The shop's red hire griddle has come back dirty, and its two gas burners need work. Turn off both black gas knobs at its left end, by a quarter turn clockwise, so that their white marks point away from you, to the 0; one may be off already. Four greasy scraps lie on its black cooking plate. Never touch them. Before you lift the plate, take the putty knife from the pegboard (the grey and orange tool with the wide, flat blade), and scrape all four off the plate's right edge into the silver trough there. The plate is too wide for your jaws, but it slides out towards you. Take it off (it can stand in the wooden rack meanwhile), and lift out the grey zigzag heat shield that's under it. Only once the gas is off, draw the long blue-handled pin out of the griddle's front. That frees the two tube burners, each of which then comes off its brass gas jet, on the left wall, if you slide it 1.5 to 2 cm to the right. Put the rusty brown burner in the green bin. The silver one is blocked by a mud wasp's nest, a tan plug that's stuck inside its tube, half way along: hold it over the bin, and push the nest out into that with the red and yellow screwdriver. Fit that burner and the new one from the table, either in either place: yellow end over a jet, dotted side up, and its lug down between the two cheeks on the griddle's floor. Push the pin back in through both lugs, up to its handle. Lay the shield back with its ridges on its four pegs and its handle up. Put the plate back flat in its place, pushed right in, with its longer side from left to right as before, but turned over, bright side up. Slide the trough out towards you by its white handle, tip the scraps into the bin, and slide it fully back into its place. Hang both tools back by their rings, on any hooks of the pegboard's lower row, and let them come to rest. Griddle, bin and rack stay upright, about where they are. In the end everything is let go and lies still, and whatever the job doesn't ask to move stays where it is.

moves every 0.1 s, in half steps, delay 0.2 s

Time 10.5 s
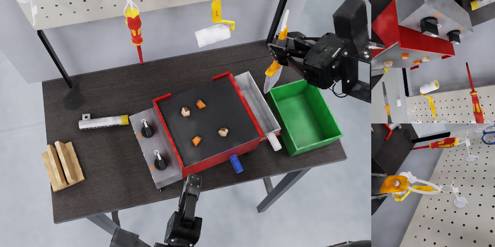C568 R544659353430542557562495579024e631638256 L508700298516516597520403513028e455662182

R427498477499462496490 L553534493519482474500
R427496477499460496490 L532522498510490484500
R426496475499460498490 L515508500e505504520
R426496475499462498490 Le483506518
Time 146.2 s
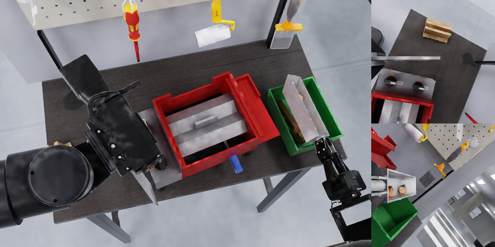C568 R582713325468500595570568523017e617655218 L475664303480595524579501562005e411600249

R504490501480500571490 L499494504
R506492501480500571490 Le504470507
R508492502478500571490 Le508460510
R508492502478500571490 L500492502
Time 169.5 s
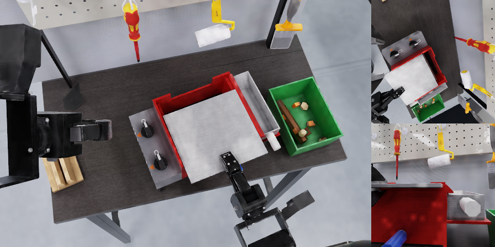C568 R525707313460499592499600501005e600662218 L469640303534584542594469486039e397579220

R499504498498500500520
R499510496499500498505
R499510496
R501510496
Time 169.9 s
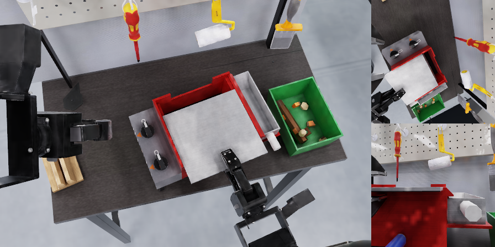C568 R525706314460498591499600501029e601662219 L469640303534584542594469486039e397579220

R501510496
R499510496
R499506496
R508504477
R515504456
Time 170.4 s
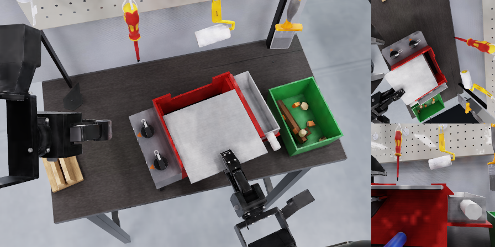C568 R525707313460498591499600501029e601662219 L469640303534584542594469486039e397579220

R521508441498502500500
R521506441
R512506462515502458500
R506506483532502415500
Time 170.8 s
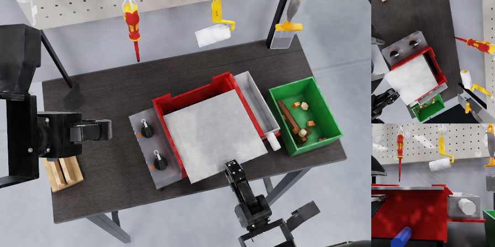C568 R528706306460498592499600502029e603660215 L469640303534584542594469486039e397579220

R499506496539502403500
R497506497541500405500
R498508500541500405500
R502508500541500403500
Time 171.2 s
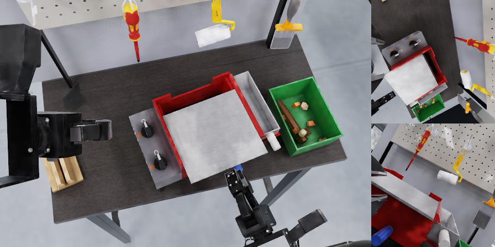C568 R529706303461499592553581524029e602661216 L469640303534584542594469486039e397579220

R507506504543502397500
R513508507546504392500
R507502529532504430500
R501500546513504472500
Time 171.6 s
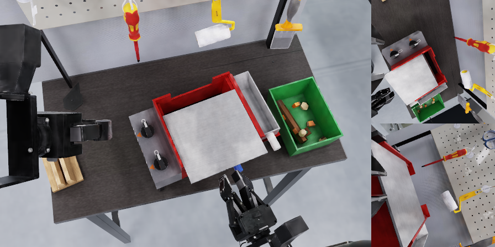C568 R527707302458499591588524541029e603661221 L469640303534584542594469486039e397579220

R486498554503504495500
R480498555
R484498546
R489498536
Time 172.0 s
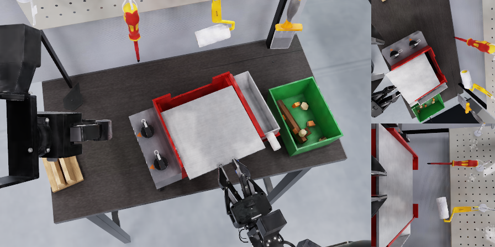C568 R525708310459499591591500541029e604661224 L469640303534584542594469486039e397579220

R495500519
R500500508
R503500505
R503500505
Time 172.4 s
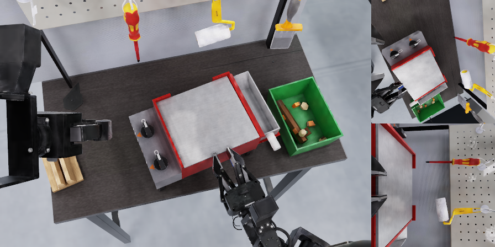C568 R523708315460499591591500540029e601663228 L469640303534584542594469486039e397579220

R514500479500500500516
R524498453500500500516
R530496440498502500511
R526492447
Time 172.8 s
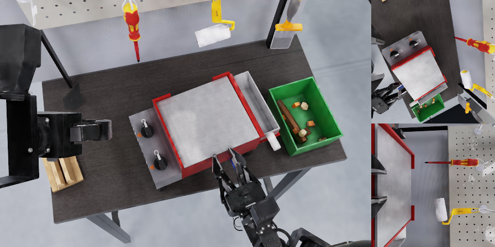C568 R524707313459498591591500541038e602662227 L469640303534584542594469486039e397579220

R519490457
R512498476
R511498480
R513496481
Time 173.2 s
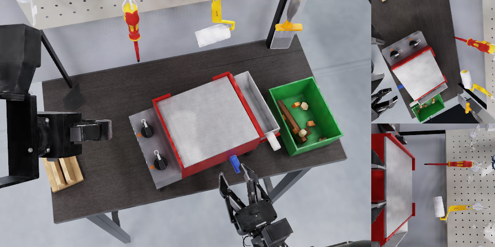C568 R528705304460499591591500540044e608660221 L469640303534584542594469486039e397579220

R514498479
R513498483
R510498484
R510498486
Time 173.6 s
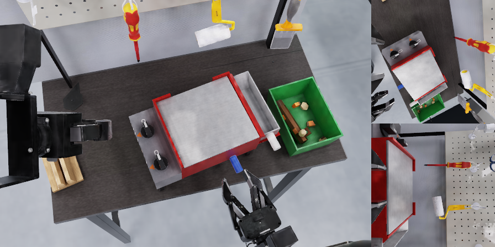C568 R529703300460499591591500540044e610658219 L469640303534584542594469486039e397579220

R510498486
R509498488
R508500492
R507502498
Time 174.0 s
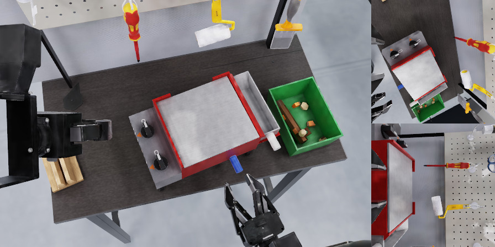C568 R530702298460499591591500540044e611657218 L469640303534584542594469486039e397579220

R506502500
R504502499
R504502499
R504502499
R504502499
R504502499
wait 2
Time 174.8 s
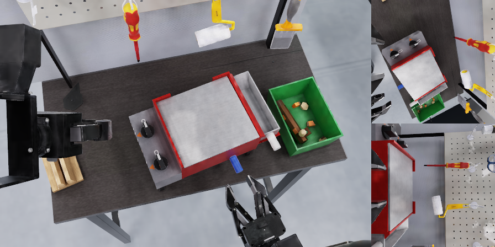C568 R531702297460499592592500540044e612657217 L469640303534584542594469486039e397579220

hold
hold
hold
hold
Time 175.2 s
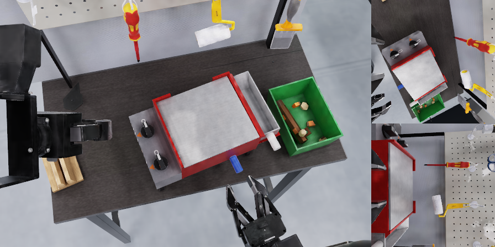C568 R531702297460499592592500540044e612657217 L469640303534584542594469486039e397579220

hold
hold
hold
hold
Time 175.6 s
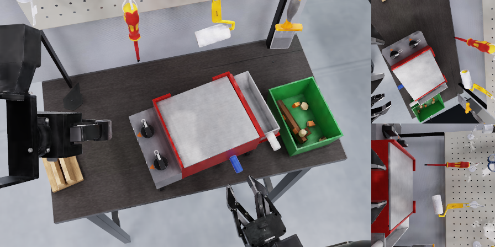C568 R531702297460499592592500540044e612657217 L469640303534584542594469486039e397579220

hold
hold
hold
hold
